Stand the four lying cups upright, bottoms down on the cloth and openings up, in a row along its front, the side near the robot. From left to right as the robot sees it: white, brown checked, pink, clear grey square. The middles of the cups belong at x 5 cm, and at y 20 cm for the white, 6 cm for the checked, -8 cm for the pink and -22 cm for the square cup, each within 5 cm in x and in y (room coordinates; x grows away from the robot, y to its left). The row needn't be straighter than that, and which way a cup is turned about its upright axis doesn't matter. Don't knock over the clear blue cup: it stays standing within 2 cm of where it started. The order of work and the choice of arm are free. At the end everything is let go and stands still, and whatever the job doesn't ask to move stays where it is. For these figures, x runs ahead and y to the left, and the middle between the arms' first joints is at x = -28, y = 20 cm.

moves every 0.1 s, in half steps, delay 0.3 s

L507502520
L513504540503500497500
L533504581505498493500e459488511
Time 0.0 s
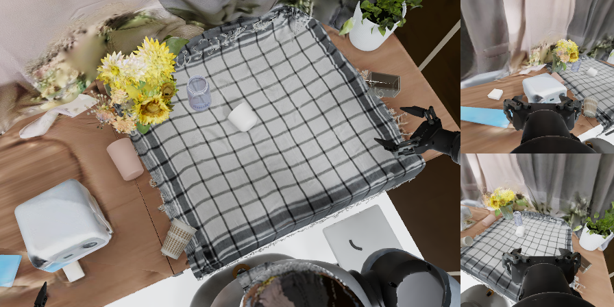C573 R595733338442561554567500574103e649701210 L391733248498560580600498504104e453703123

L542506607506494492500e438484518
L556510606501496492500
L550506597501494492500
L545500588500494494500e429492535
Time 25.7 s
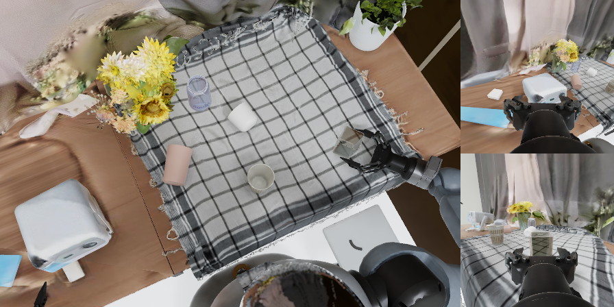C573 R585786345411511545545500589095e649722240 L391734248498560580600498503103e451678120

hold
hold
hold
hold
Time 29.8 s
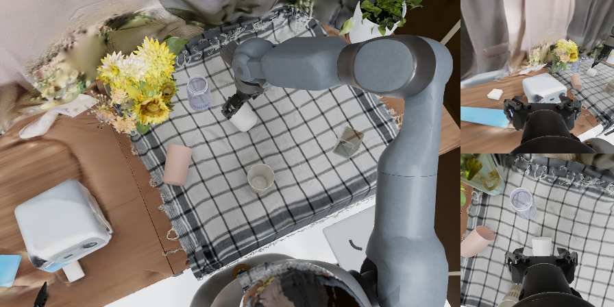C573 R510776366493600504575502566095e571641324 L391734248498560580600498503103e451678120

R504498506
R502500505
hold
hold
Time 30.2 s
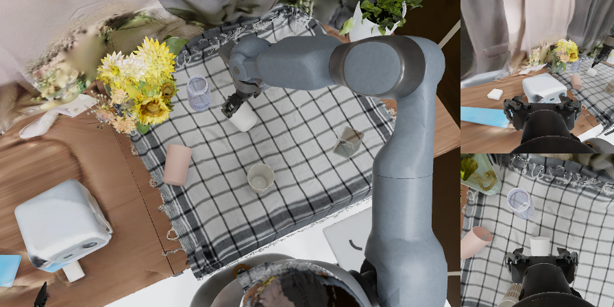C573 R511775366496600505576500565095e567639323 L391734248498560580600498503103e451678120

hold
hold
hold
hold
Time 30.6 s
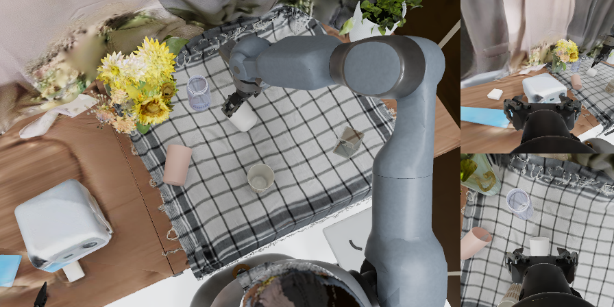C573 R511775367496600505576500565095e567639324 L391734248498560580600498503103e451678120

R497516501500498500509
R497530501500498500509
R498554499501498498507
R497568501
R500568500
R501556503
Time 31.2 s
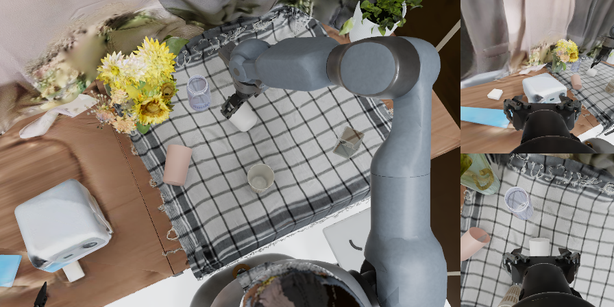C573 R510779367495600506575500566102e566642325 L391734248498560580600498503103e451678120

R499536502
R500522500
R500510500e507512505
R500504500e507508503
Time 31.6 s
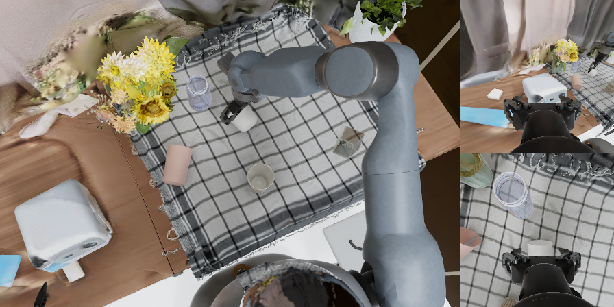C573 R510791368496600506575499566104e563649328 L391734248498560580600498503103e451678120

hold
hold
hold
R500502500500500500460
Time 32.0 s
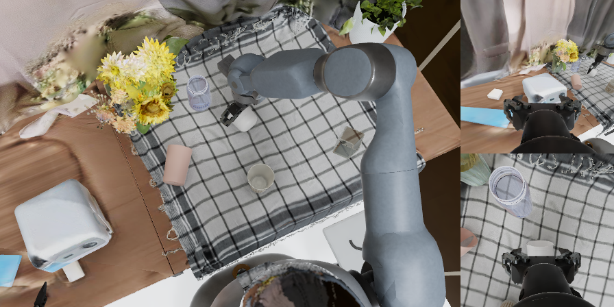C573 R510793368496600506575499566104e563651328 L391734248498560580600498503103e451678120

R500502500500500500460
R500502500500500500460
R500500500500500500460
R500500500500500500460
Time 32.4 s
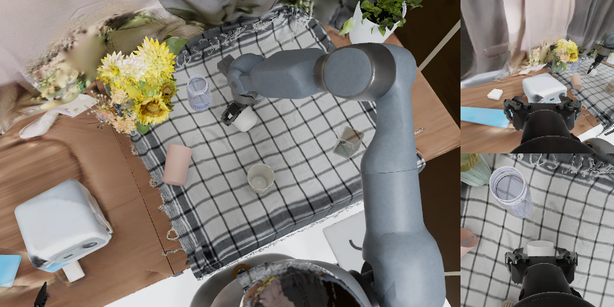C573 R510793368496600506575499566085e563652328 L391734248498560580600498503103e451678120

R500500500500500500460
R500486500500500500460
R500470500
R499454502
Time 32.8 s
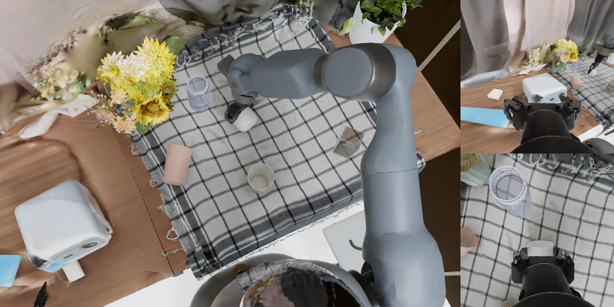C573 R510793368496600506575499566067e563651328 L391734248498560580600498503103e451678120

R498448499
R498468499
R499488497
R502500496
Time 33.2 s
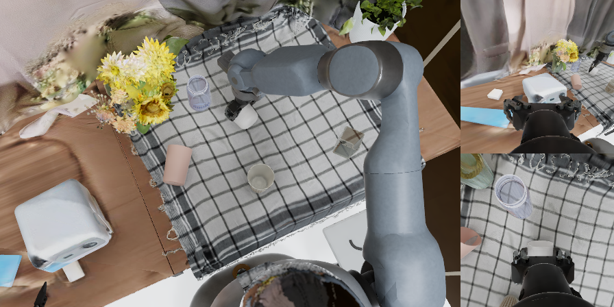C573 R510787368496600506575499566067e564648327 L391734248498560580600498503103e451678120

hold
hold
hold
R498490488502498510490
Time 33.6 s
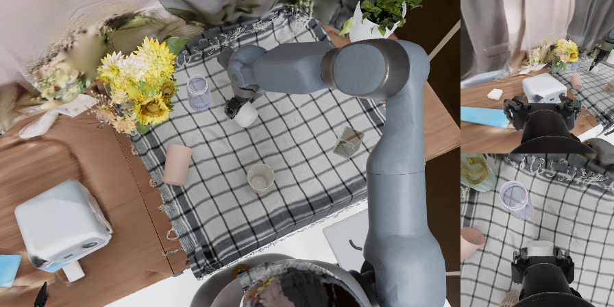C573 R510784368496600506575499566067e567645326 L391734248498560580600498503103e451678120

R494478478506494518490
R490454446509488534490
R484436420513482547490
R486428388513478551490e655468456
R485430370513476551490
R483438359515476547490
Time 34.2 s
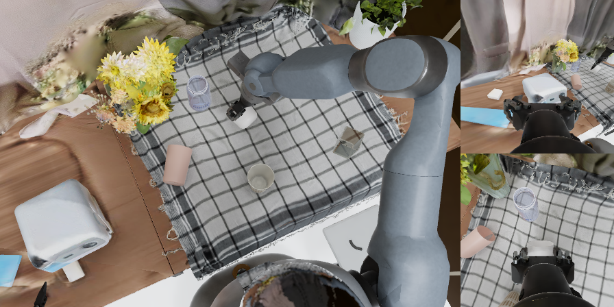C573 R508778363477597513570507571067e580641324 L391734248498560580600498503103e451678120

R481446358516476546490
R479460354517476542490e612560465
R479470359519480538490e595576475
R478486372517486533490
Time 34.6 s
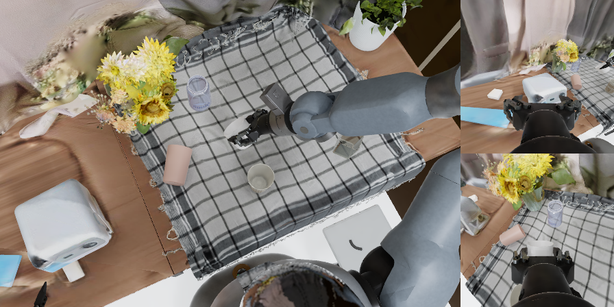C573 R505764341442580518552519583067e609640315 L391734248498560580600498503103e451678120

R481498386516488528490
R487512408515490526490
R489520422512494522490e491580533
R489526437511498520490e486594533
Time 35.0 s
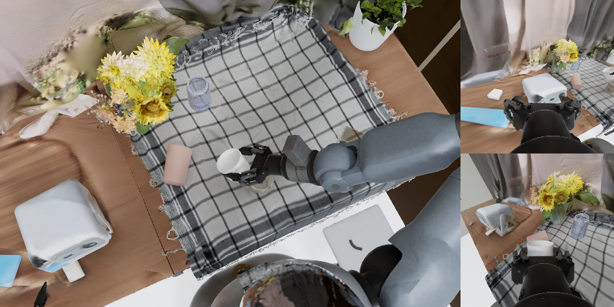C573 R500757317421558521536515592067e624652311 L391734248498560580600498503103e451678120

R486524444512498522490
R487534453512498522490
R489544459512500522490e482622512
R488552467516500524490e490638498
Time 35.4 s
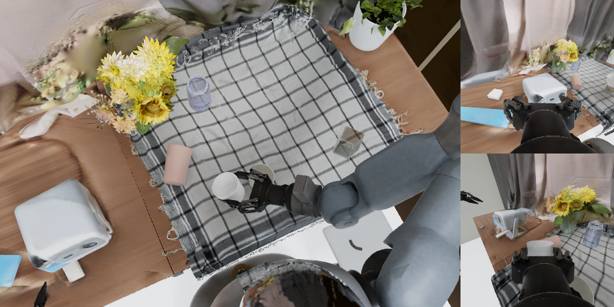C573 R497760303412541523530509595067e621668317 L391734248498560580600498503103e451678120

R489560476515502526490
R486576486514502528490
R489590491514502530490e478646460
R496584500511502520490e498614454
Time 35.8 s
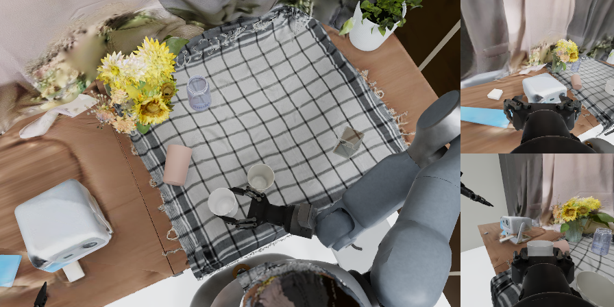C573 R494767296406520526528503596067e617692320 L391734248498560580600498503103e451678120

R502572510506504507490
R500540506
R497524501e508524482
R500512500e513514484
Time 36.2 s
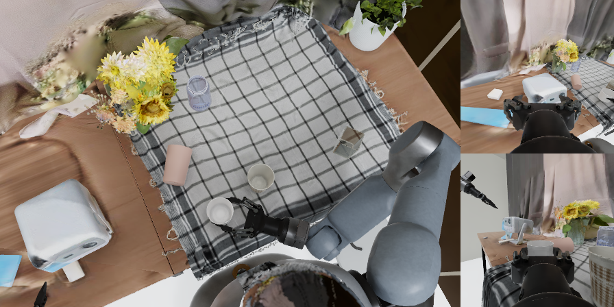C573 R492781294404502528528500596067e613716315 L391734248498560580600498503103e451678120

R501506503
R499500502
hold
hold
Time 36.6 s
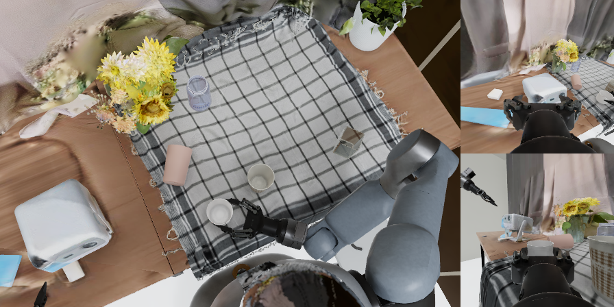C573 R491785294404501528528500596067e613720312 L391734248498560580600498503103e451678120

R500500500499500502520
R500502500499500502520
R500502500500500500518
R498500499500500500506e507502494
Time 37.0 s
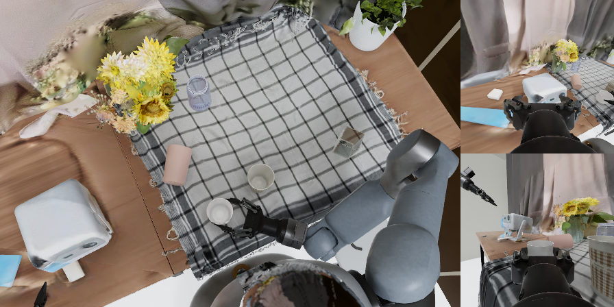C573 R491786294404501529529500596067e613720312 L391734248498560580600498503103e451678120

Re507502494
hold
hold
hold
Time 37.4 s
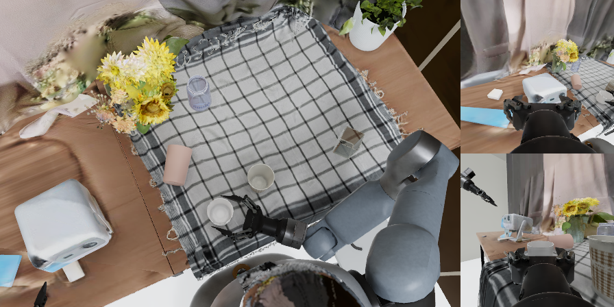C573 R491786294404500528528500596086e613721312 L391734248498560580600498503103e451678120

R498482499505498493500
R494466498507498488500
R483436499517492479500
R476420496524484469500e558414502
R468424510529472467500e556404500
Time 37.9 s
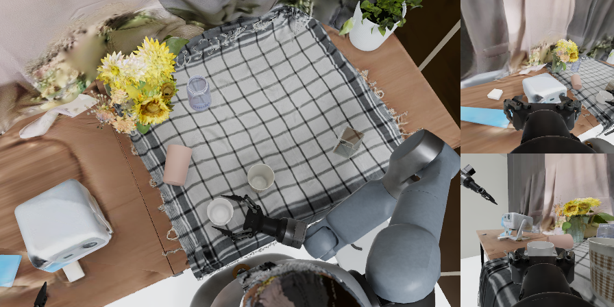C573 R491784294404503528528497596086e615718312 L391734248498560580600498503103e451678120

R460442518531466467500
R457468536533462468500
R460484539528458469500
R463498552529458467500
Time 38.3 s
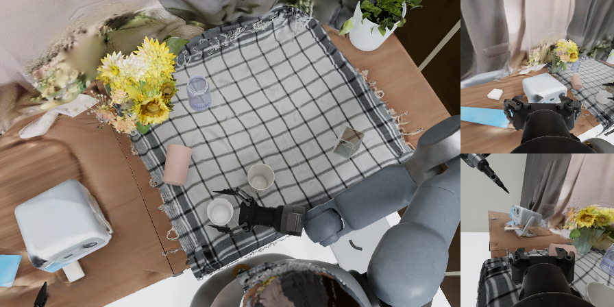C573 R487774295404523516510475596086e623702314 L391734248498560580600498503103e451678120

R463504556532460466500e461454531
R465508559530460465500e447462534
R466510560528460464500
R468508567531462463500
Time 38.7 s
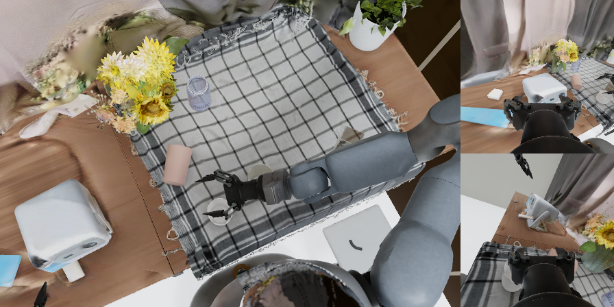C573 R480773302411545493472459587086e619687320 L391734248498560580600498503103e451678120

R470508566533464462500
R471504564533466462500
R472500562533466462500e390456524
R472498562533466462500e387460516
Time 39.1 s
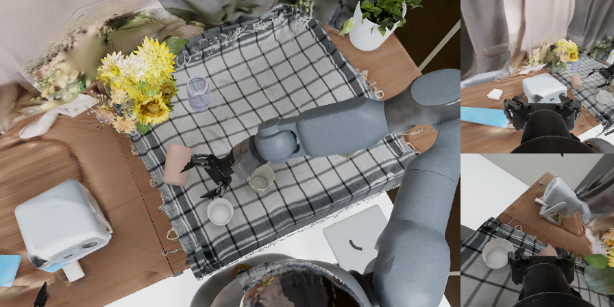C573 R474776311431570481437456564086e603678328 L391734248498560580600498503103e451678120

R471494559533468462500
R472490556532470466500
R477490551529474467500
R486496538521482476500
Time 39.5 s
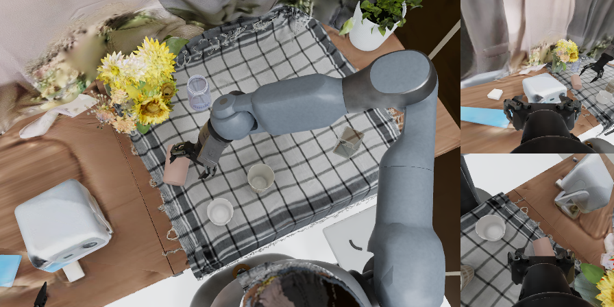C573 R470777322459590485413466535086e581668332 L391734248498560580600498503103e451678120

R488496523514488486500e458502496
R500500515508496492500e488512502
R496500500
hold
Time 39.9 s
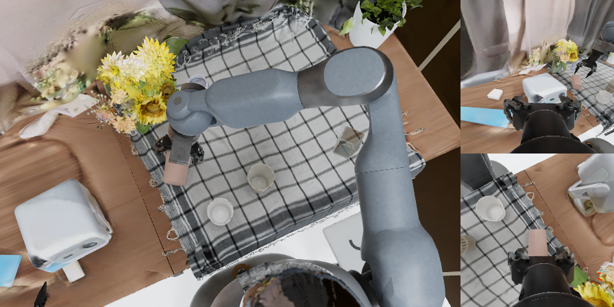C573 R466775329480598496403480514086e561660331 L391734248498560580600498503103e451678120

hold
hold
R496514498500500500517
R493530497500502500517
R492556494498502499513
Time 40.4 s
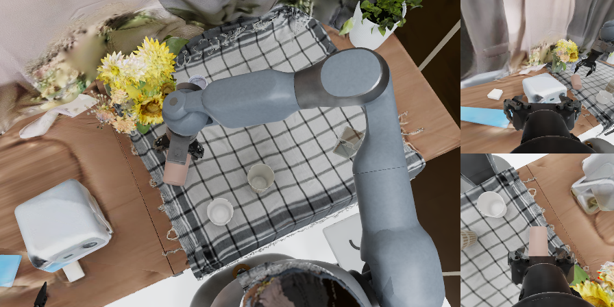C573 R466775330482598498402482513086e560662331 L391734248498560580600498503103e451678120

R493572497e488566508
R496570498e495570507
R494556493
R496534500
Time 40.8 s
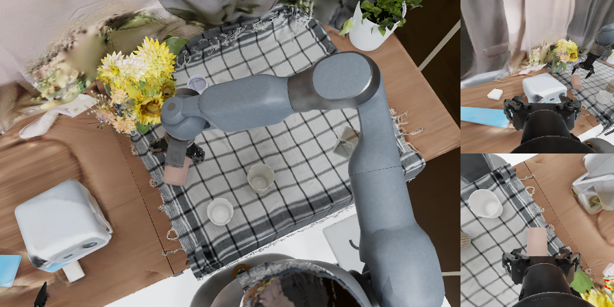C573 R464782330482598498403482514103e557666331 L391734248498560580600498503103e451678120

R497522501
R501512503e504518502
R502506501e506514502
hold
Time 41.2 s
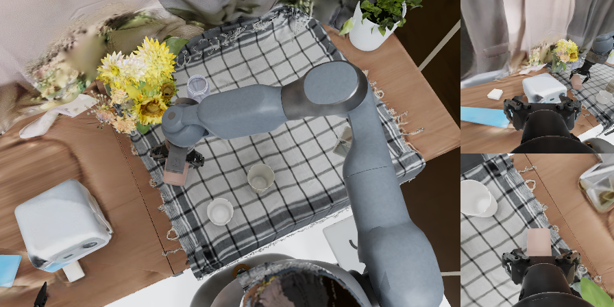C573 R463792329482598498403482514103e556676332 L391734248498560580600498503103e451678120

hold
hold
hold
hold
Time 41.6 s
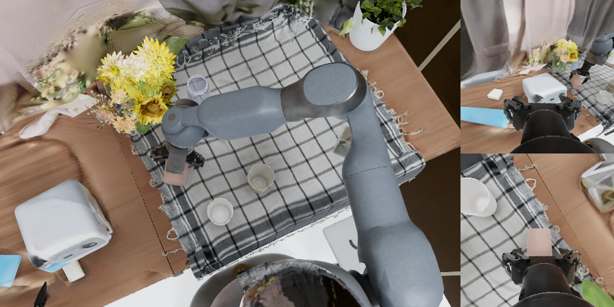C573 R463793329482598498403482514103e556678332 L391734248498560580600498503103e451678120

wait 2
R500500500500500500460
R500502500500500500460
R500502500500500500460
R500500500500500500460
R500500500500500500460
R500500500500500500460
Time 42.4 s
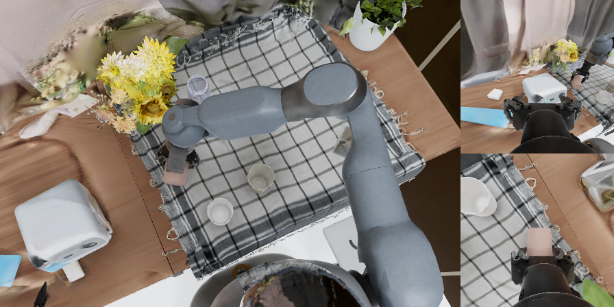C573 R463793330482598498403482514071e556678332 L391734248498560580600498503103e451678120

R500486500500500500460
R500470500
R498454499e520494504
R497448497e523496503
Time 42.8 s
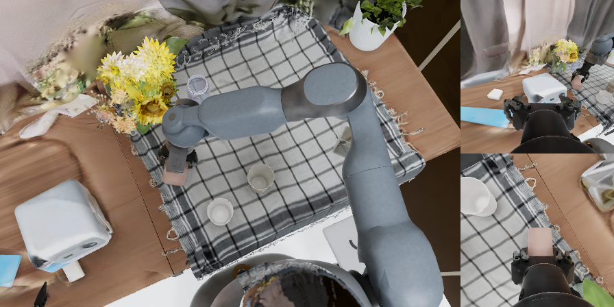C573 R463793330482598498403483514067e556678332 L391734248498560580600498503103e451678120

R496468494
R498490495
hold
hold
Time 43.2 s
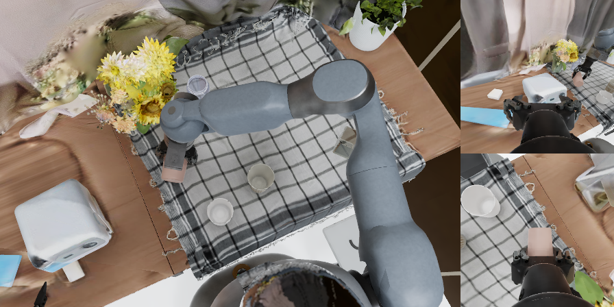C573 R463785330482598498403483514067e559676332 L391734248498560580600498503103e451678120

R514490504507496505490
R527480509513494510490
R557462515526490515490
R578450515536486522490
R599442511542482524490e658470486
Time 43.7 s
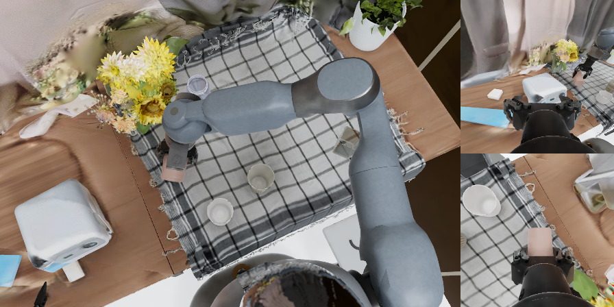C573 R464783331479598501403479513067e564675333 L391734248498560580600498503103e451678120

R611442505545480523490e668484471
R611448499541482521490
R607454497540482519490
R598464498537484515490
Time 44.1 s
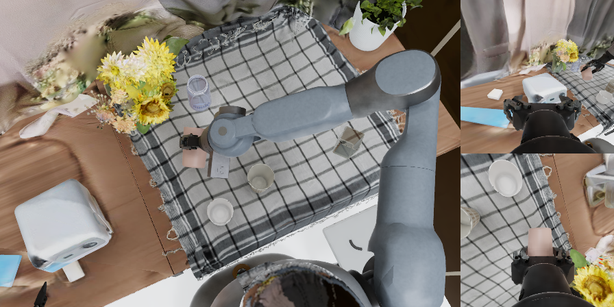C573 R480772339463589526407463495067e588668331 L391734248498560580600498503103e451678120

R591474495531486513490e635524422
R582480495528488510490e624536415
R582488495527492509490
R575492492527492509490
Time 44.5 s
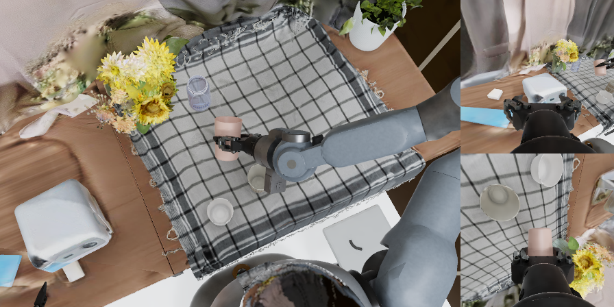C573 R501762342448572546415456472067e619667319 L391734248498560580600498503103e451678120

R574498494526492506490
R570502494524492506490
R570506494524494506490
R572512493526494505490
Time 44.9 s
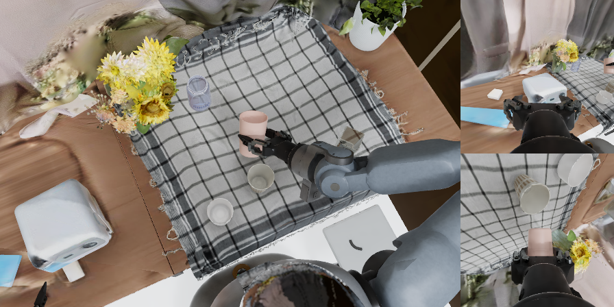C573 R516758343439556557421458456067e641674299 L391734248498560580600498503103e451678120

R577516493529494503490
R583530489532496501490
R584538485535496499490e507490479
R582558476536496496490e487490536
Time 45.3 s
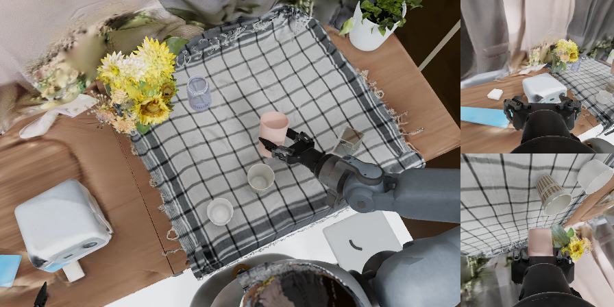C573 R530757342433540563426466442067e654679279 L391734248498560580600498503103e451678120

R577570472537496494490
R560590465534496492490
R548592468539500495490e512676306
R521596470528500496490e490670331
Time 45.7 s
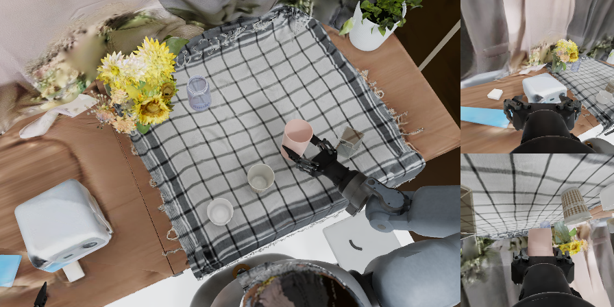C573 R545763339431522569428483433067e656681271 L391734248498560580600498503103e451678120

R509582489509504499490
R505530509506502500490
R504528500e483540452
R500512500e489524459
